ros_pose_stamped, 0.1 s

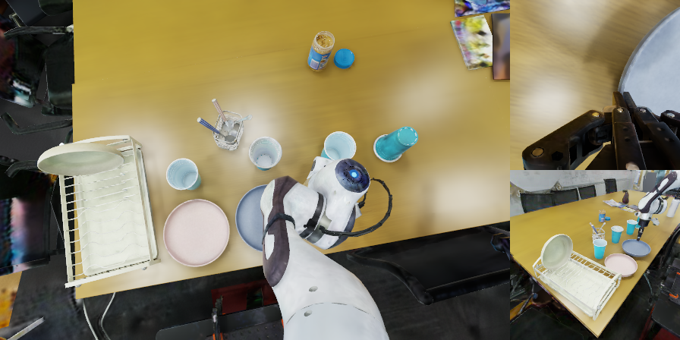R 478 -234 56, -4 15 -99, -26 95 15, 4. Camera 433 -97 864, 22 -3 -98, -22 -98 -2
pose: {position: {x: 0.4779, y: -0.2343, z: 0.0558}, orientation: {x: 0.131, y: -0.988, z: -0.075, w: 0.008}}
gripper: {position: 0.0036}

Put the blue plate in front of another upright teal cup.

pose: {position: {x: 0.4818, y: -0.2381, z: 0.0474}, orientation: {x: 0.132, y: -0.988, z: -0.082, w: 0.010}}
gripper: {position: 0.0000}
